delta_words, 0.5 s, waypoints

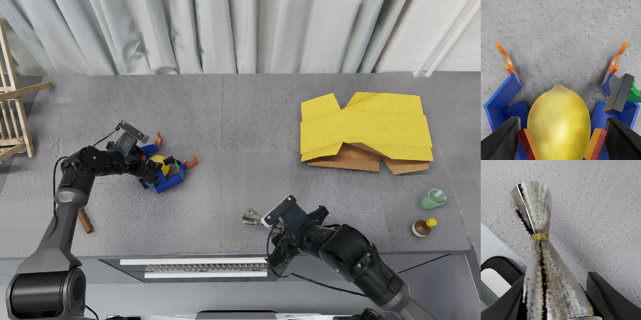R 88 702 197, -33 86 39, 73 -2 68, 42. L -249 766 408, 35 81 47, 80 1 -60, 61. Camera 864, 0 88 47, 100 0 0

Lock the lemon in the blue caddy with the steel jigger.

R right 0 tipaway 0 close 10 L right 0 tipaway 0 close 1
